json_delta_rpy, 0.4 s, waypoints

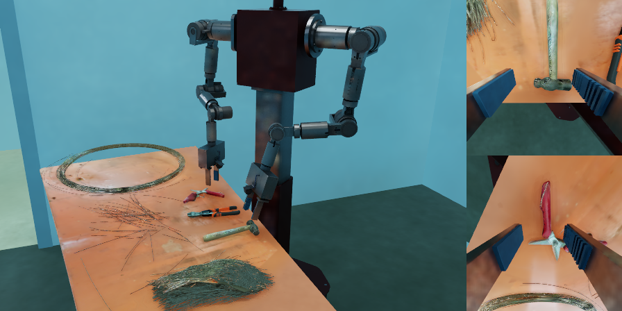R 105 -233 68, 1 1 -100, 100 8 1, 53. L 306 101 98, 26 -18 -95, -57 -82 1, 73. Base. Head -33 57. Camera 1517 881 839, -77 -54 -34, -58 82 0

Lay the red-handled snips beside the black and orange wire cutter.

{"right": {"position": {"x": -6.6, "y": -9.6, "z": 19.0}, "grip": 0.88}, "left": {"position": {"x": 0.1, "y": -0.2, "z": 0.2}, "grip": 1.00}}
